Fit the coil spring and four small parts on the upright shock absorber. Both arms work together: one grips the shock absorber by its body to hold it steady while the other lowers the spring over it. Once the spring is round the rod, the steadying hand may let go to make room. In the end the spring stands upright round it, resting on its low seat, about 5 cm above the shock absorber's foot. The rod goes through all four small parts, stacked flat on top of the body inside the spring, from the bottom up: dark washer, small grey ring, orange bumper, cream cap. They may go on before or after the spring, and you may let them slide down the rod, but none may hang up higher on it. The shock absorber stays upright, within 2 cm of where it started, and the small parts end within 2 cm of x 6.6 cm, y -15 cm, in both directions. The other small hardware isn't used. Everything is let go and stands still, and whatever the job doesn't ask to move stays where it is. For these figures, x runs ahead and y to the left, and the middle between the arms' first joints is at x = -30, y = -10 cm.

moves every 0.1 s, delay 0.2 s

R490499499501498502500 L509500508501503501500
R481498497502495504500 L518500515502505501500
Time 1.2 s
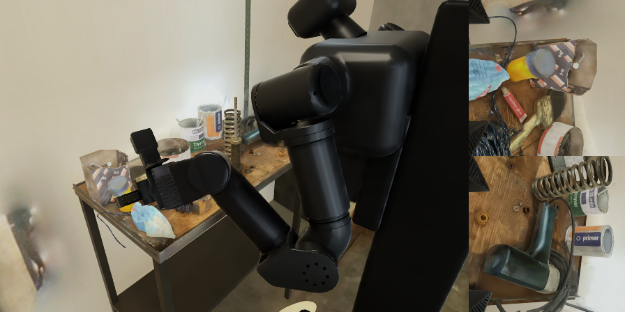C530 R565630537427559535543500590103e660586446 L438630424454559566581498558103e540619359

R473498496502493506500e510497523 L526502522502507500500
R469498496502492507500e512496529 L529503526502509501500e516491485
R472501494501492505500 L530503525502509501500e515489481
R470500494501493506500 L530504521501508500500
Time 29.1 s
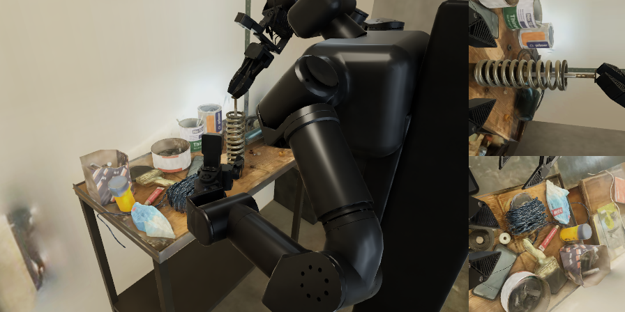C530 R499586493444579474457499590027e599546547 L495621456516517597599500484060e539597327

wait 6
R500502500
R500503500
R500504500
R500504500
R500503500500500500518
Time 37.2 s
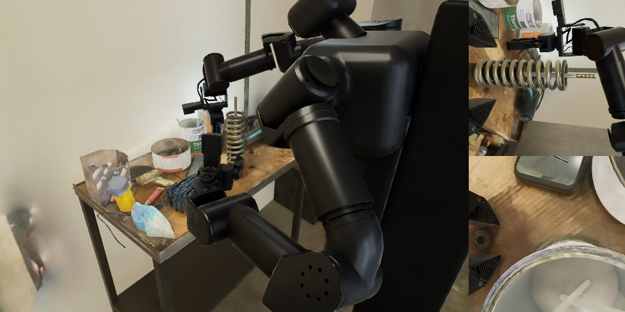C530 R483664548504600501477500597035e545562521 L495621456516517597599500484060e539597327

R500500500500501500466
R500500500500501500466
R500500500500500500476
R500500500500500500479
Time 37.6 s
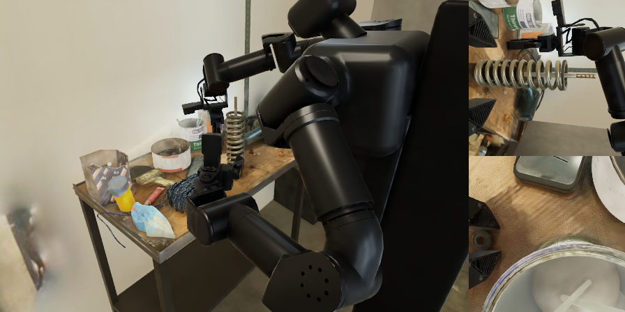C530 R483664548504600501478500597022e545563521 L495621456516517597599500484060e539597327

R500500500500500500479
R500500500500500500479
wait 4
R498493494500496501490
R496486487500493502490
R495472479499491502490
R495464474499489501490
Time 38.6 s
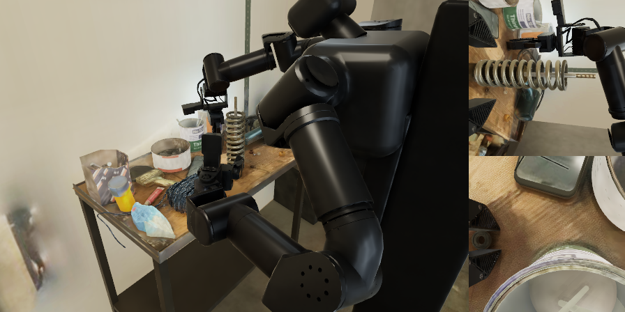C530 R482662545503600501473500596022e546560523 L495621456516517597599500484060e539597327

R494457471500488501490
R496453469501488501490
R498451471501489501490
R498450473501489501490
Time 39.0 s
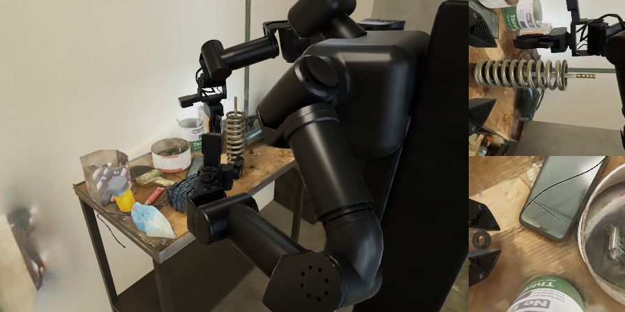C530 R481647533503600501458501591022e549550527 L495621456516517597599500484060e539597327

R500449475500489500490
R501448476501489500490
R504448479502489500490
R505448478501489501490
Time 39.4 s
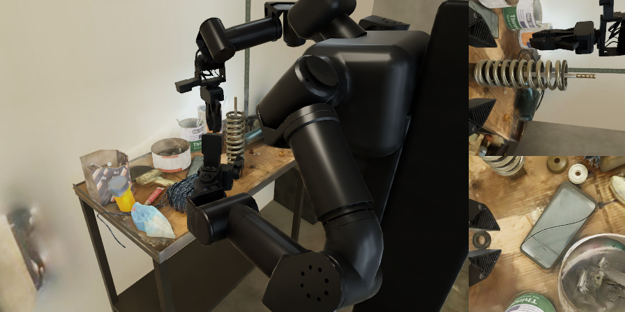C530 R482627521503600501444501583022e551537527 L495621456516517597599500484060e539597327

R507448479501489501490
R508448480501489500490
R510449480501489501490
R512449482502488501490
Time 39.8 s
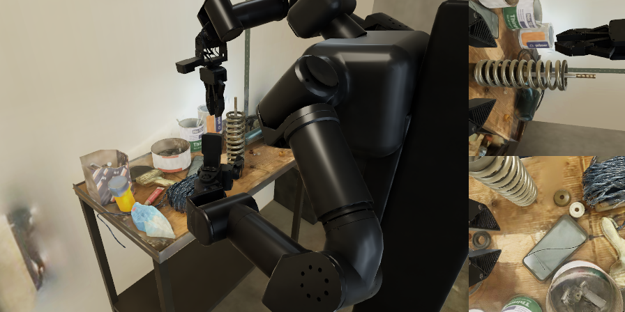C530 R485607511504600501432502573022e554522526 L495621456516517597599500484060e539597327

R518453480501487501490
R521456481502487501490
R520471484501489501490
R514484489501492502490
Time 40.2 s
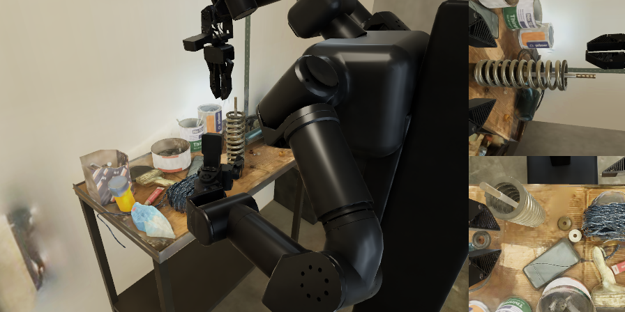C530 R493589502504600503420501559022e561510524 L495621456516517597599500484060e539597327

R513492492500494500490
R510493493500495500490e510489498
R507495495500497501490e508490497
R505497498501498501490
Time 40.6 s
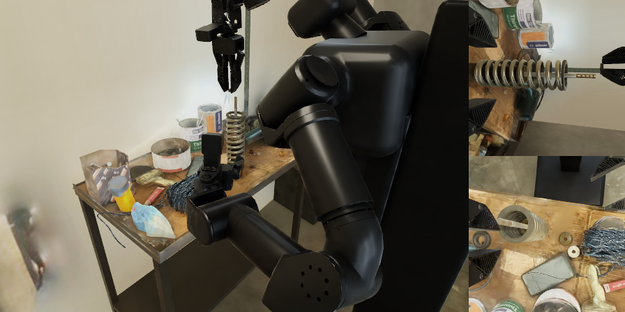C530 R498584497503600503414501551022e566505523 L495621456516517597599500484060e539597327

R506499498501498500490
R505500498500498500490
R504500498
R504500498500498500490
